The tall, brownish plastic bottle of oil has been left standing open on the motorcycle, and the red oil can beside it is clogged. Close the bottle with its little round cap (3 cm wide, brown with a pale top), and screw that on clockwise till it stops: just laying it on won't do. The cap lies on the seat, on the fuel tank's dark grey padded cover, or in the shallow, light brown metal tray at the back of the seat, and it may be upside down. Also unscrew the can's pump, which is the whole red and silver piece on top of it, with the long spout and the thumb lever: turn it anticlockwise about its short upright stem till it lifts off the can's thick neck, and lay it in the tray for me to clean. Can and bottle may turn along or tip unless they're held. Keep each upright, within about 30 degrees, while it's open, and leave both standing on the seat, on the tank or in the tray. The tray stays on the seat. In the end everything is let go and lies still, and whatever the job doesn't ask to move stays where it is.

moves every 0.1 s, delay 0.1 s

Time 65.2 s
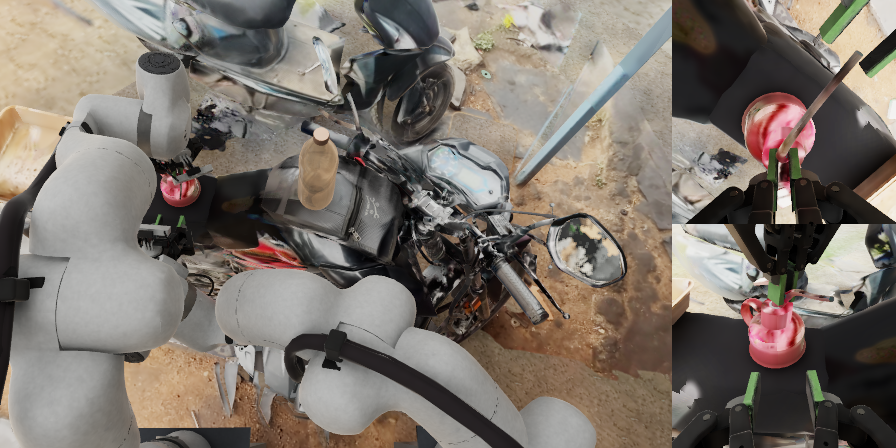C567 R411747361499540592600506499045e512661275 L412742387481598493420481444013e431628282

L498499499
L498499498
L498499497
L499496497
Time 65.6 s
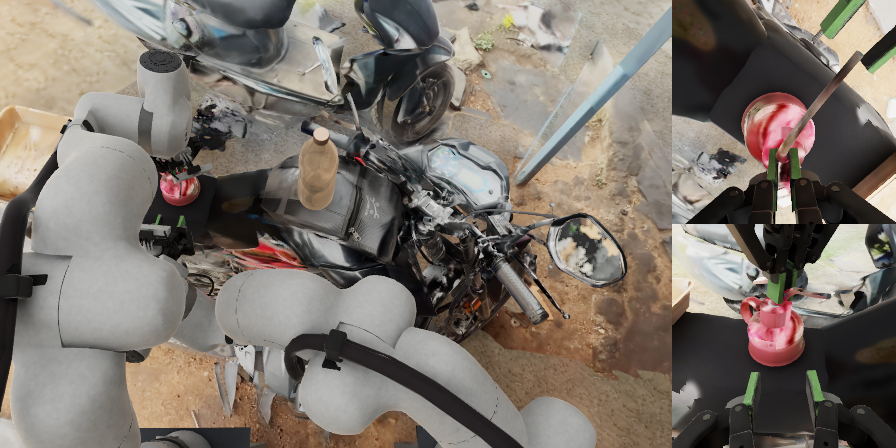C567 R411747361499540592600506499045e512661275 L411742387481598493420480444013e431629283

L500494497
L501492497
L502489498
L503489499501489499490
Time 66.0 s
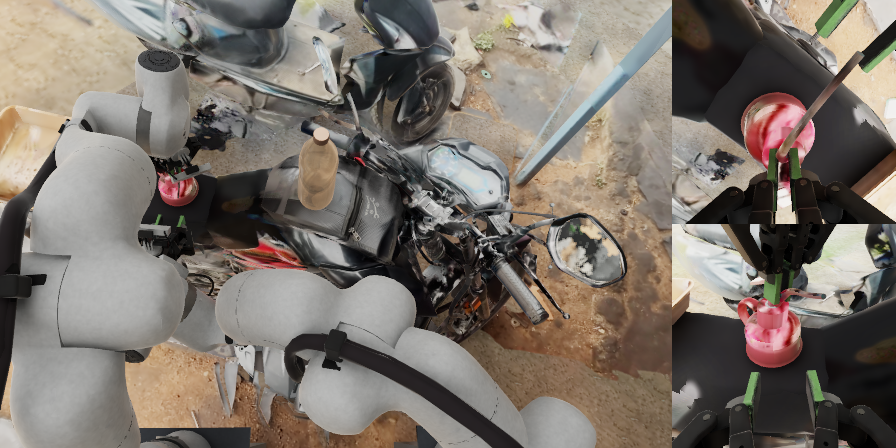C567 R411747361499540592600506499045e512661275 L410742387480598492420479444013e431629283

L504490500502477499490
L505491500503468499490
L506493501503464498490
L508495502503462497490
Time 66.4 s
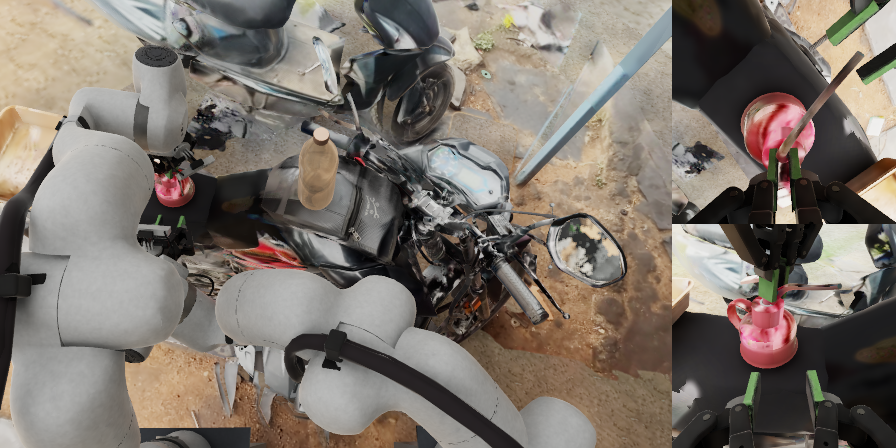C567 R411747360499540592600506499045e512661275 L409741386480597489435479427013e431629283

L509495503503461496490
L509495504503461496490
L510495504504461496490
L511494504504461496490
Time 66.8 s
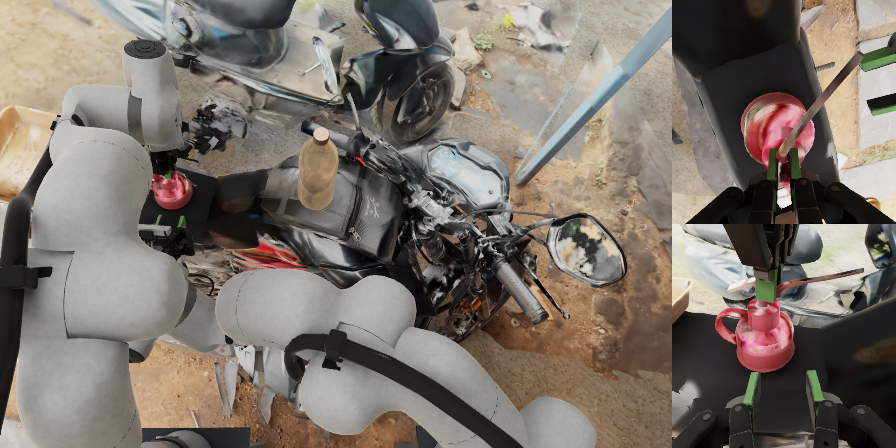C567 R411747361499540592600505499045e512661275 L408741386486598485468481407013e431631285

L511494503504461496490
L512493502503460496490
L511493502503460496490
L511493502504460496490
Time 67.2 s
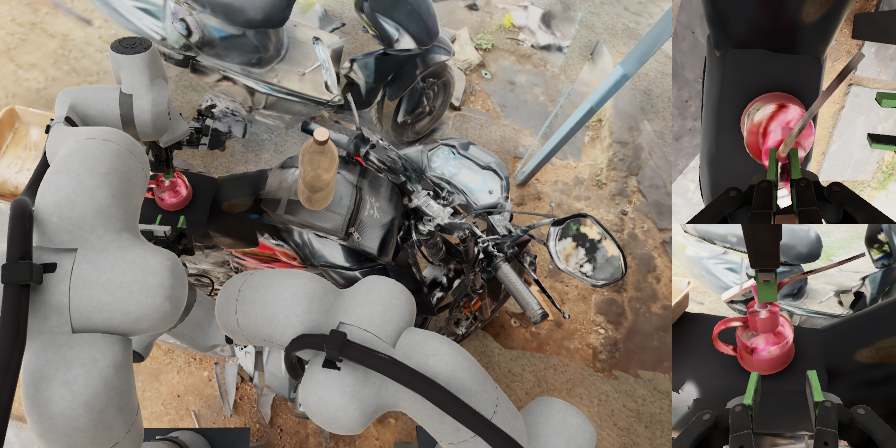C567 R411747361499539592600505499045e512661275 L408741386492598484507484401013e431632286

L511493503504461497490e499496496
R500501502 L511493502504461497490e499495495
R500502504 L512493502504461496490
R500503506 L512493502505460495490
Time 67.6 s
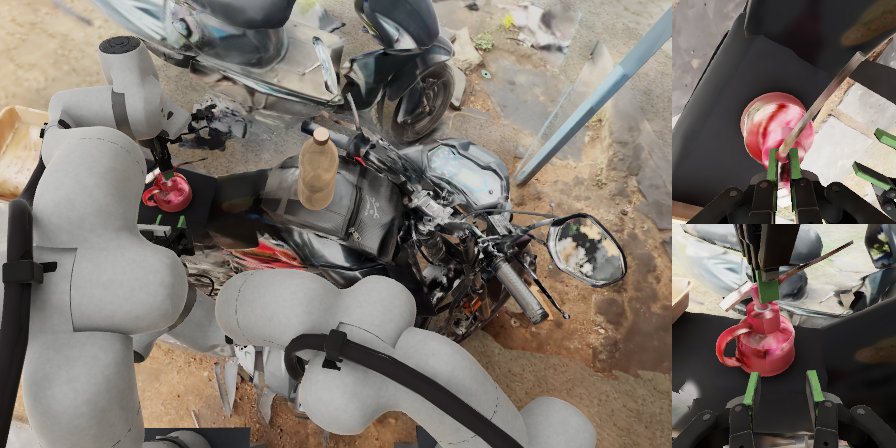C567 R411747361499539592600505499045e512661275 L408741386497599484545487412013e430632287

R500503508 L510493501505460495490
R500504509 L509493500506460495490
R499505509 L509494500506460496490
R497505510 L510494499507460496490
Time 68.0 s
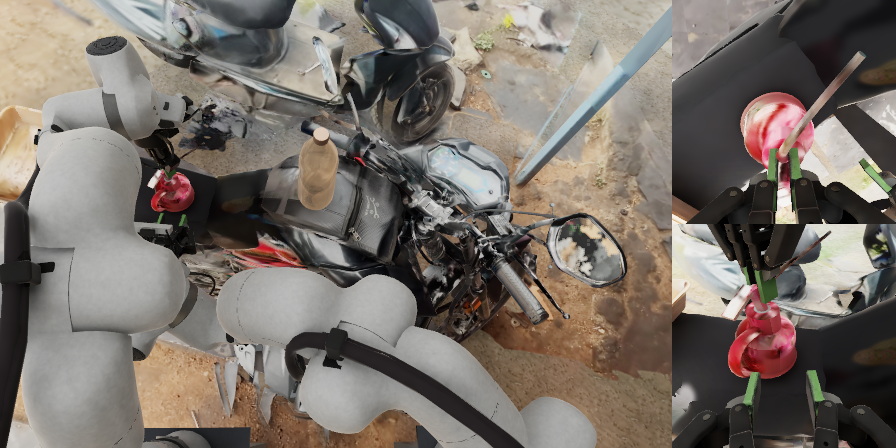C567 R412747362499540592600505498045e512661275 L408741387503599486576489436013e430632287

R496506510 L512492497507460496490
R495505511 L513493496506471496490
R493505512 L513496495506483496490
R492504511 L512498495505491495490
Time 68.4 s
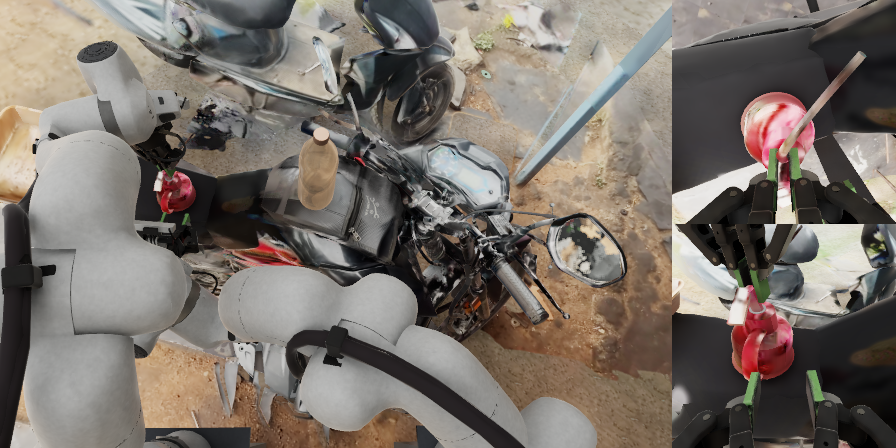C567 R413748363500540592600505497045e512662276 L407742388506599491593491465013e431631286

R491503510 L511500496505495495490
R490502508 L510500496505496496490
R490502508 L511500497505497496490
R491501507 L511499497505497496490
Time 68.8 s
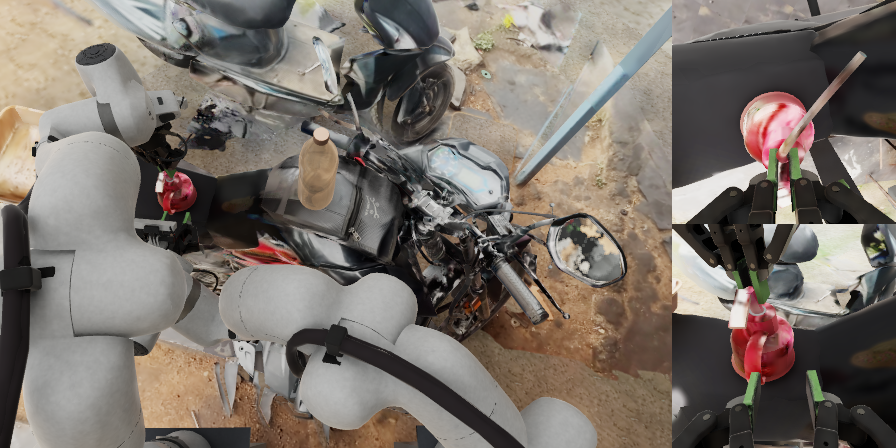C567 R413749364500540592600505498045e512663276 L408742387506599491594491468013e431631285

R494501505 L511499497504497496490
R495500502 L511499497504497496490
R497499499 L511499497504497496490
R498498498 L510500496504498496490
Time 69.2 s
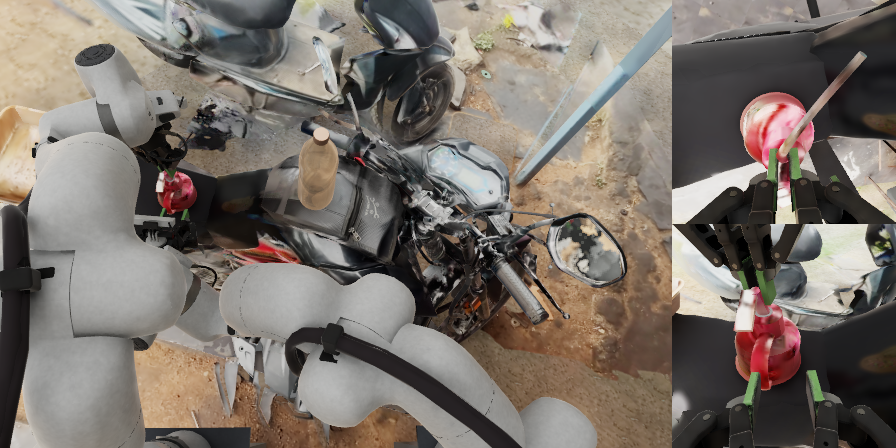C567 R412749366499540591600506498045e512665277 L408742387507599492595491469013e431631285

R499498498 L510500496504499497490
R501498499 L510500497503499497490
R502498500 L509499496502499497490
R503499500 L506499497
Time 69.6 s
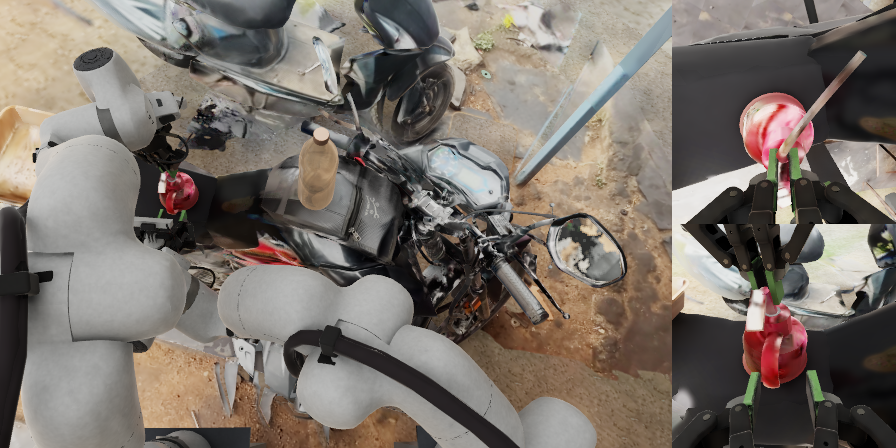C567 R411749365498540592600505499045e511665276 L409742387508599495595490471013e431630284

R502499500 L503498498
R502499500 L501498498
R502499499 L500498498
R502499499 L500498498
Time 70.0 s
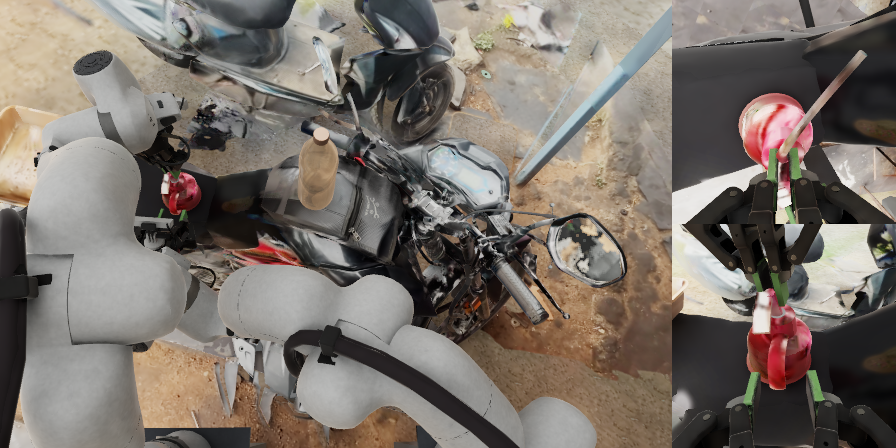C567 R411749366499540592600505499045e511665276 L410742387510599496595489471013e431629283

R502499499 L500498498
R502499499 L500498498
R502499499 L500498498
R502499499 L499498499
R502499499 L499498499
R502499499 L499498499
R502499499 L499498499
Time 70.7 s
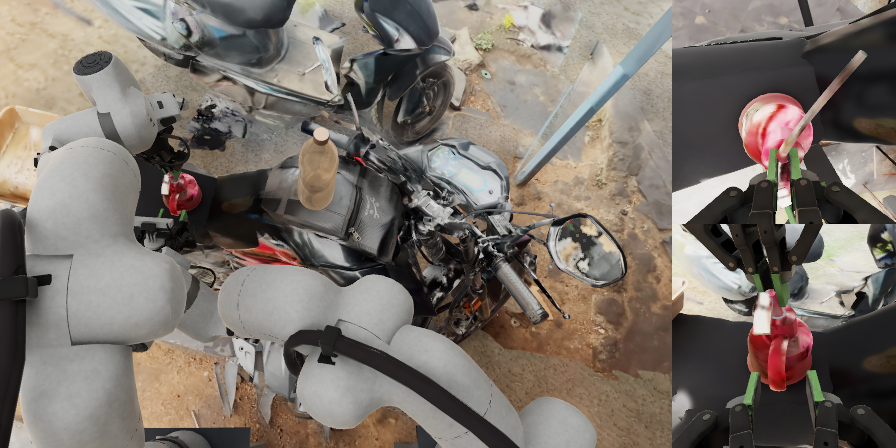C567 R411749366499540592600505499045e511665276 L411742386510599495595489471013e431629283

R502499499 L499498500
L498498501
L498498502
L499499502
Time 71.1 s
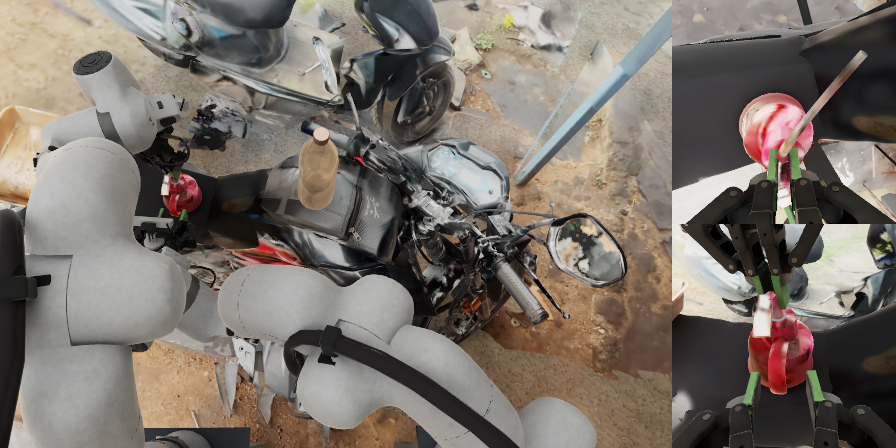C567 R411749366499539592600505499045e511665276 L411742386511599495595488471013e431629283

L499499502
L499499502
hold
hold
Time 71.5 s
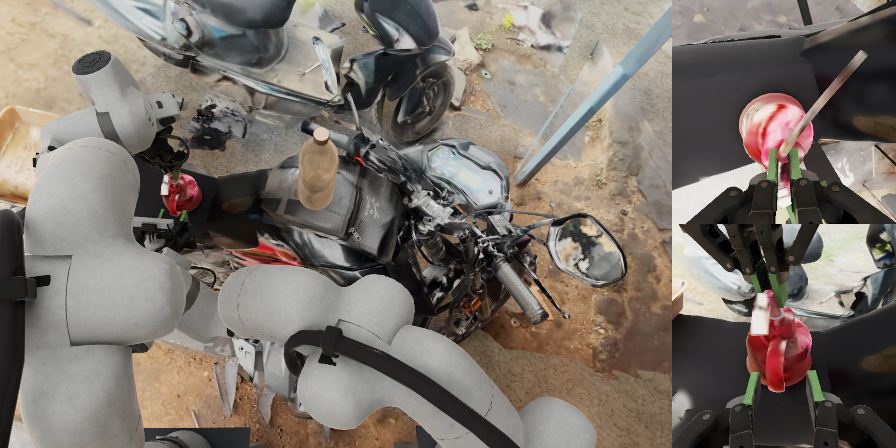C567 R411749365499539592600505499045e512664276 L410742386511599495595488471013e431629283

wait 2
R498504506501502501500
R497508510501504501500
R496508510501504501500
R494511512501504501500
R492513513501504501500
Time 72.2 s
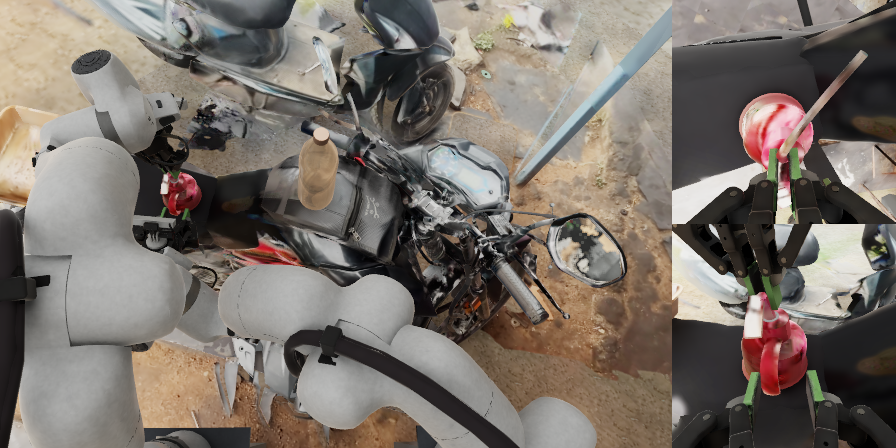C567 R413749366501538592600506497045e511665276 L410742386511599495595488471013e431629283

R491512512501503501500
R490512512
R490511512
R491509511
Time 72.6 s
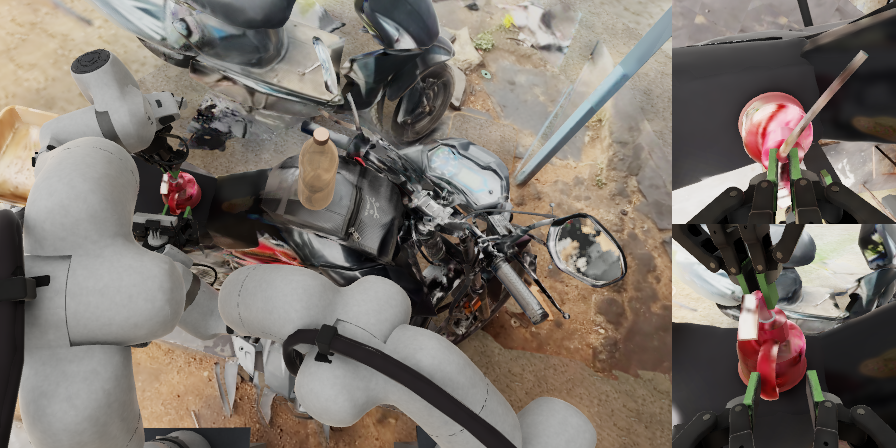C567 R413750369502538593600507495045e511668277 L410741387511599495595489471013e431629283

R492510513 L500502499
R493510515 L500503498
R492510512 L500503499
R491510510 L500503499
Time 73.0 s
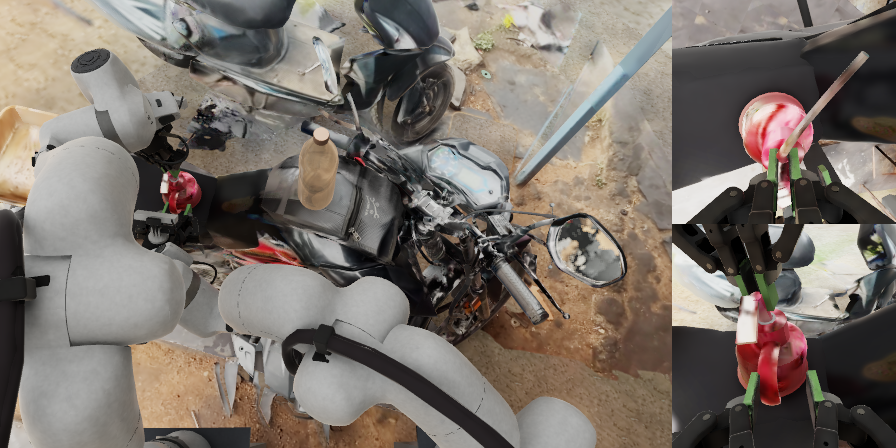C567 R413751371503537593600507494045e510670277 L410741387511599495595489471013e431629283

R491509509 L499503499
R491508507 L499502499
R491507506 L499502500
R491507506
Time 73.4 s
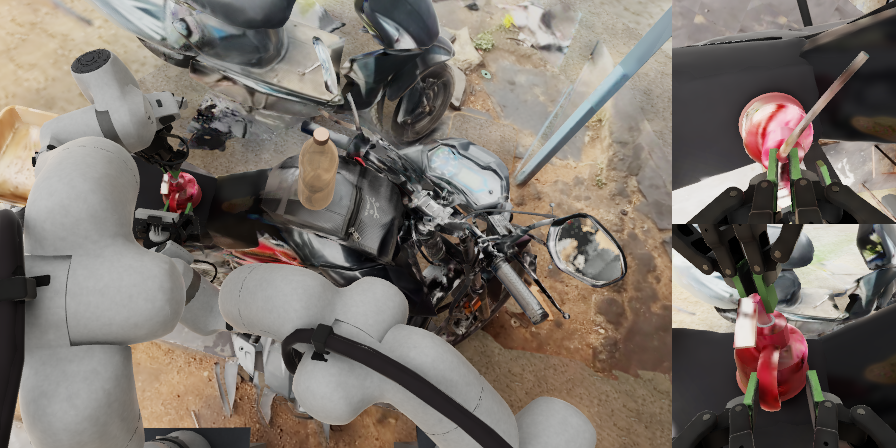C567 R413752372503537593599508493045e510671277 L410741386511599495595488471013e431629283

R491507506
R491505506499500499460
R492501506500500500460
R493495505500500501460
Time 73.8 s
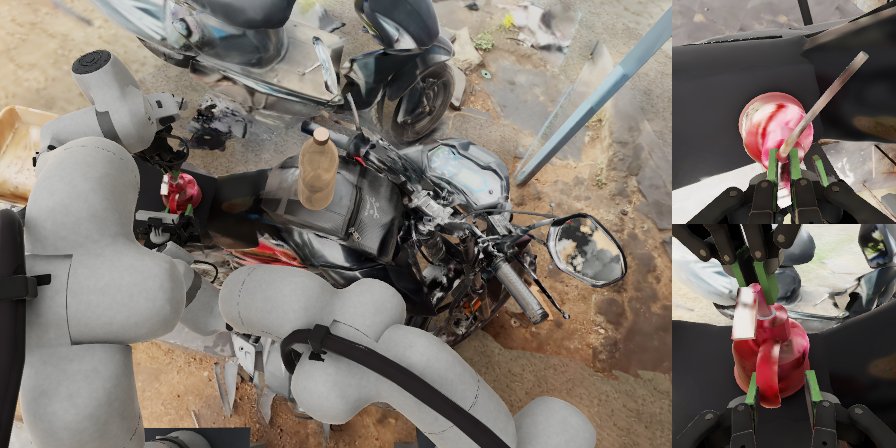C567 R411755372503538593600506495033e509673277 L411742386511599495595488471013e431629283

R499494505500501501476 L498499501
R502494505500501501482 L498499500
R503494504500502501482
R503495504500502501482
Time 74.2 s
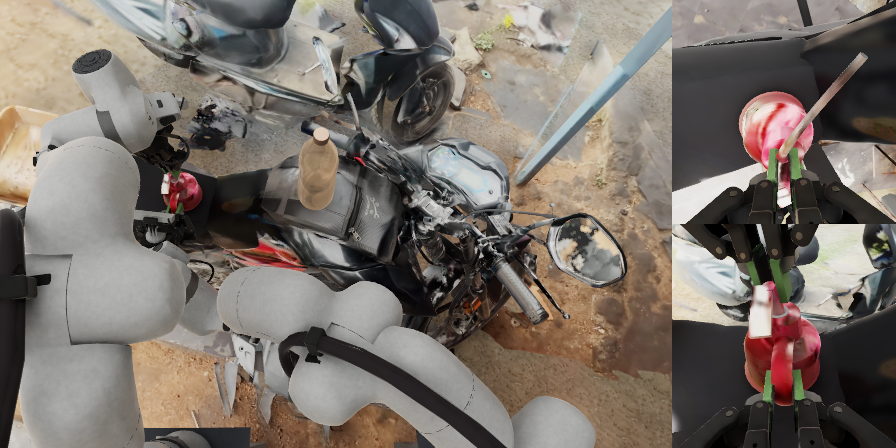C567 R410755372502537593600506495019e508676277 L411742387511599495595488471013e431629283

R503496503
R504496502 L499501498
R504497502 L499501498
R504497502 L499501497
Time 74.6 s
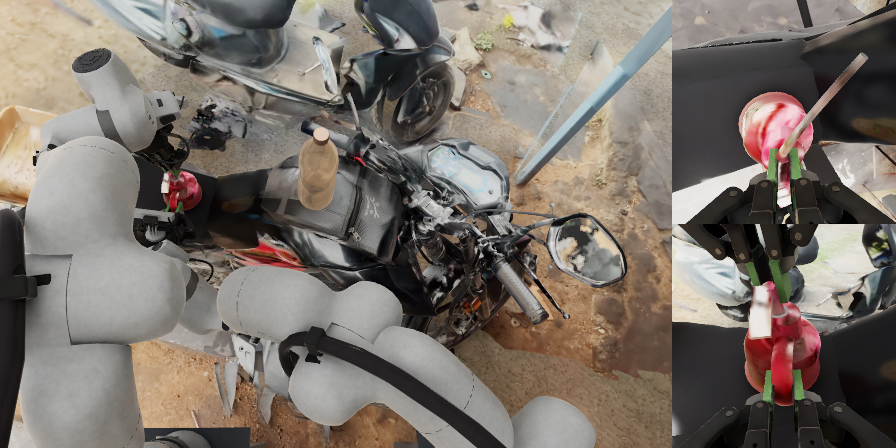C567 R410754373502538593600507495019e508676277 L411741387511599495595489470013e431629283

R504497502 L499502497
R504497502 L499502497
R504497502 L499502497
R504497502 L499502497
R503497502 L498502497
R503497501 L498502497
R503497501 L498502497
R503497501 L498502497
R503497501 L498502497
R503497501 L498502497
R503497501 L498502497
R503497501 L498502497
R503497501 L498502497
R502498501 L499500498500492501490
R501499501 L499499499500484501490
L499499499501473502490
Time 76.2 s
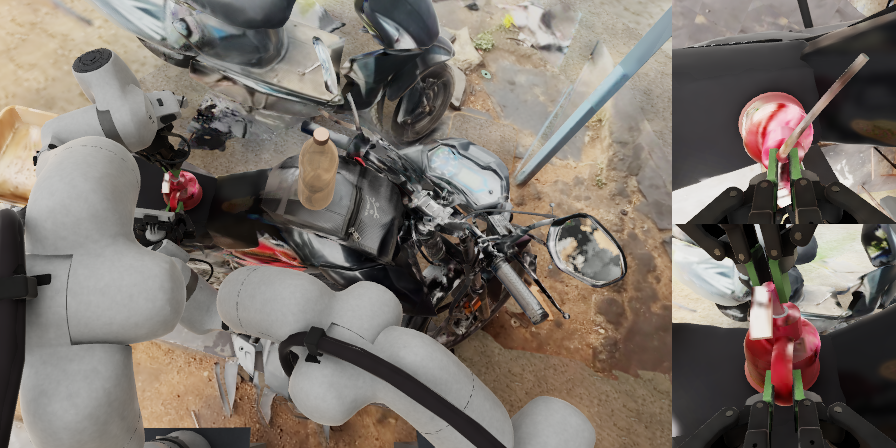C567 R410754373503538592600507494019e508676277 L411741387510599496596489474013e432629283

L499499499502465502490
L499498498503460501490
L500497497503457501490
L501496496504456500490
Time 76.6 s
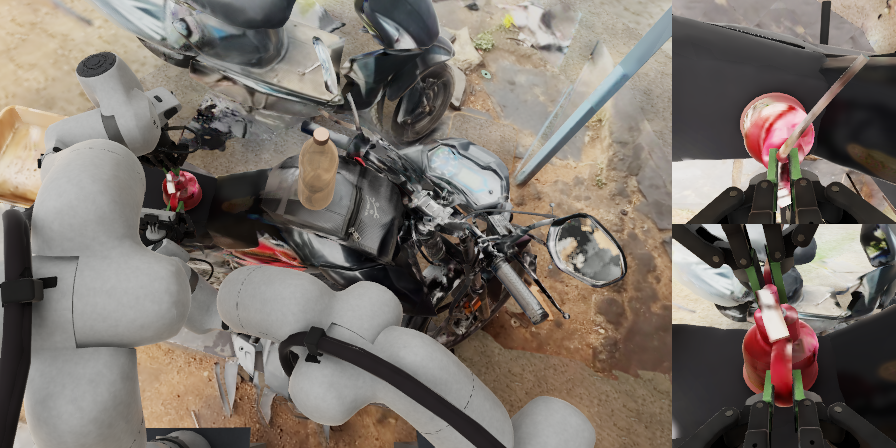C567 R410754373503538592600507494019e509676277 L410742388507600499599493507013e433629282

L502495496504456499490
L502496496504456499490
L502495496504456499490
L502495496504456499490
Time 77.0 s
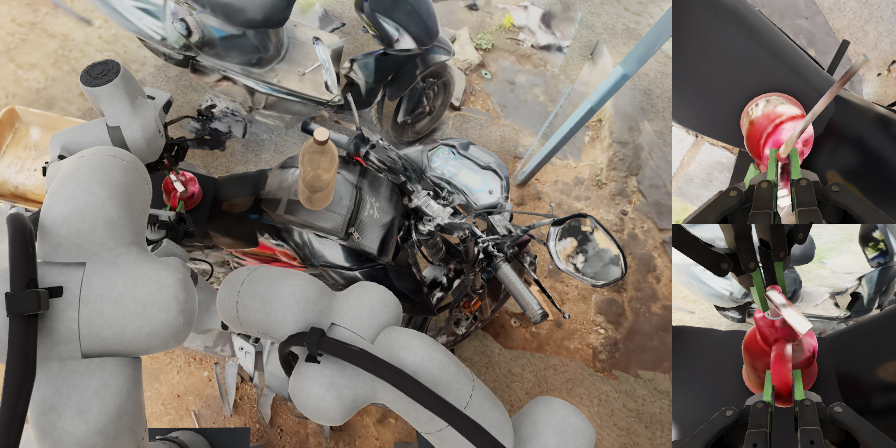C567 R410754373504538593599507493019e508676277 L410742387503600504587495550013e436627280

L503495497504456499490
L504495497504456499490
L504496497504456499490e505494489
R499502499 L504496498504456499490e506495491
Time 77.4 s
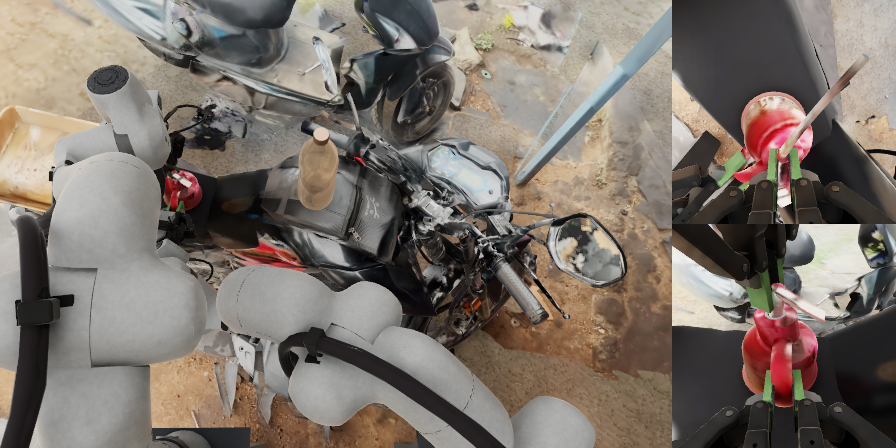C567 R410754373504537593599507493019e508676277 L410741387499600507556495583013e439626278

R498501499 L504496498504456500490
R497500498 L503495498504457501490
R497500498 L504496498503457502490
R497500498 L504492499503471502490
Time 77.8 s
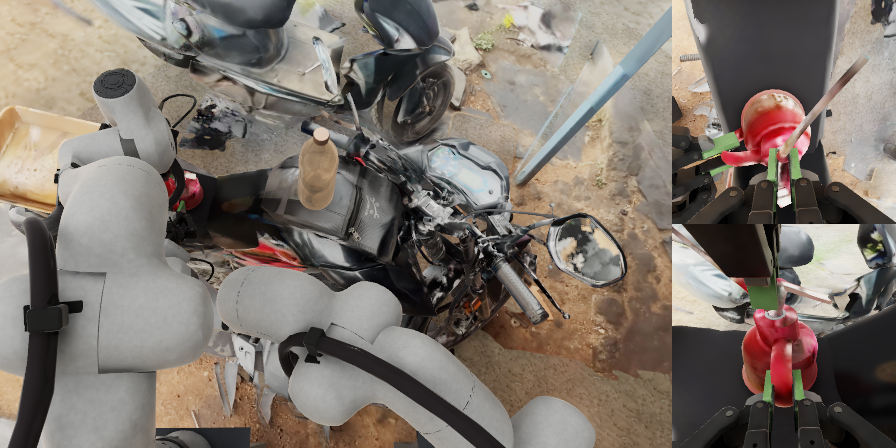C567 R411754373504537593600507493019e508676277 L410741386495600508513492599013e441626276

R497500498 L504489500502484501490
R497500499 L504485502501493501490
R497500499 L504481502
R497500499 L505480502
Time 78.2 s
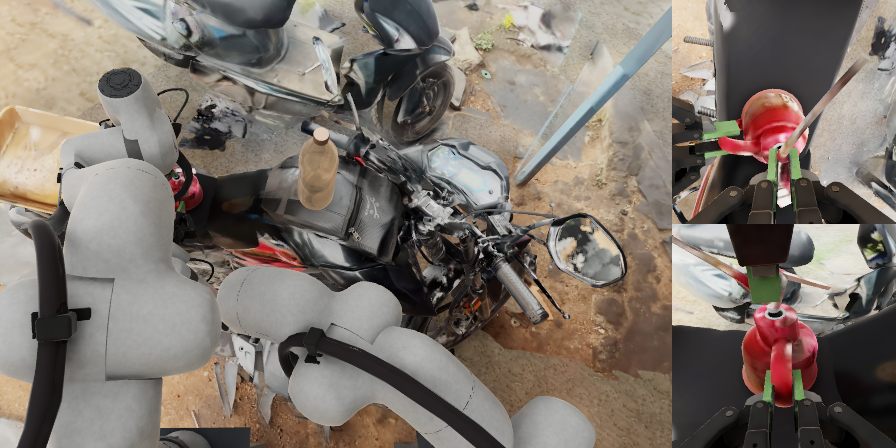C567 R411754373504537593600507493019e508676277 L409739386492599509494491599013e443625275

R497500499 L508478503
R497500498 L511477505
R497500498 L513477506
R497500498 L513477507
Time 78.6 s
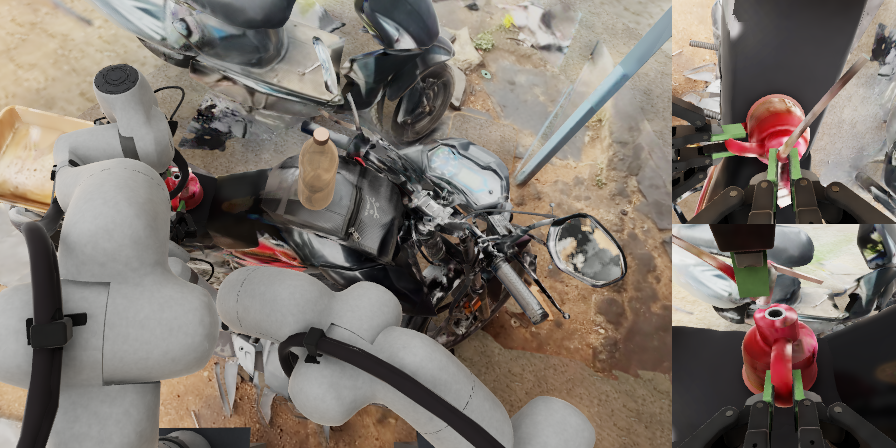C567 R411754373504537593600507493019e508676277 L408736385491599508493491599013e443624274

R497500498 L513477507
R497500498 L512477507
R498500499 L512478507
L512481507
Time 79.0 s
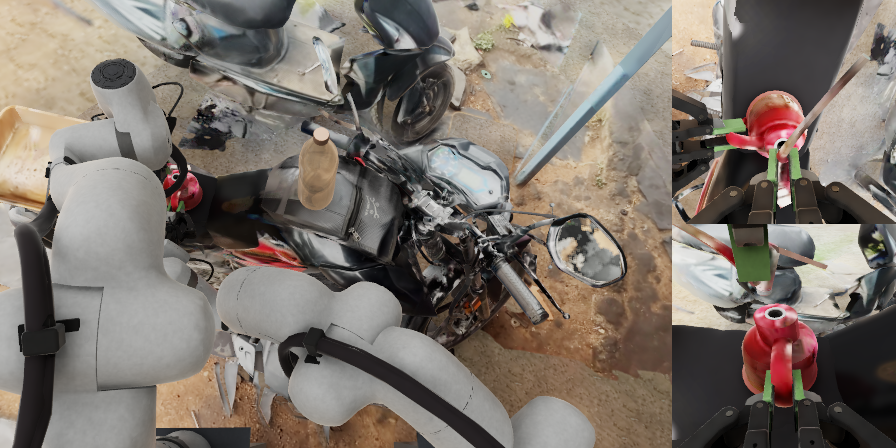C567 R410754373504537593600507493019e508676277 L408733385491599508493491599013e442624273

L512484507
L512486507
L512487507
L511489506
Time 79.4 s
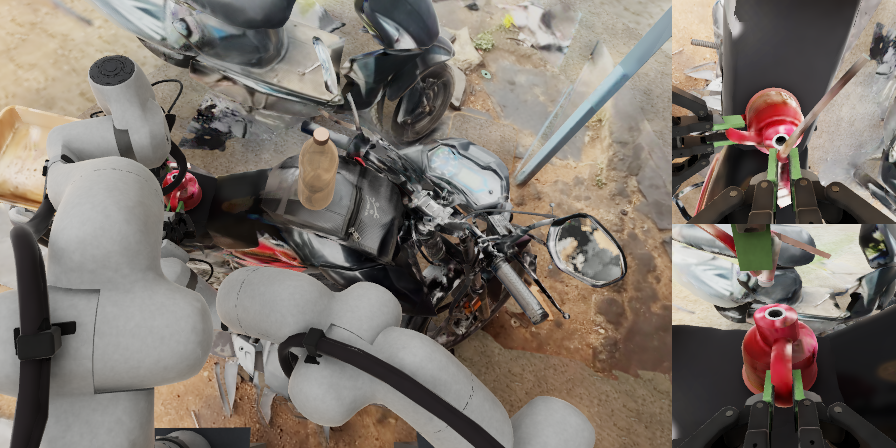C567 R410754373504537593600507493019e508676277 L409731386491599508492491599013e442623272

L507492504
L503496501
hold
hold
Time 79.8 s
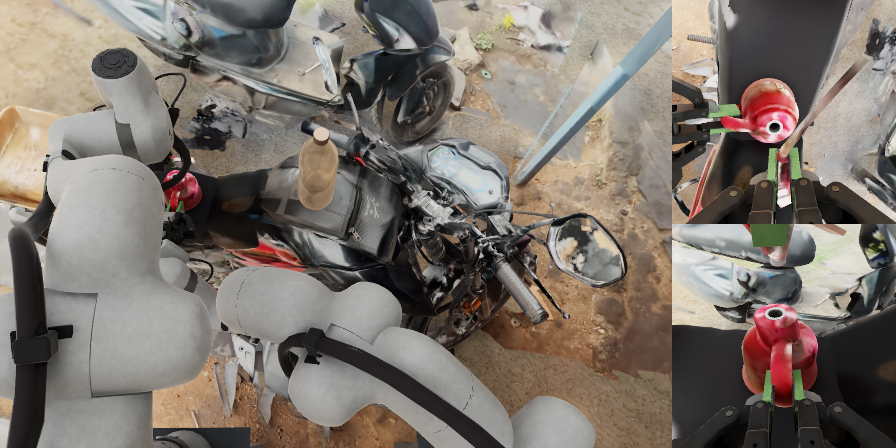C567 R410754373504537593600507493019e508676277 L411728387492599509493490599013e442623271

L499502499
L499502499
L499502499
L499502499
L499502500
L499502500
L499502500
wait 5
L485500504504502500490
L471500507507504500490
L458500509510506499490
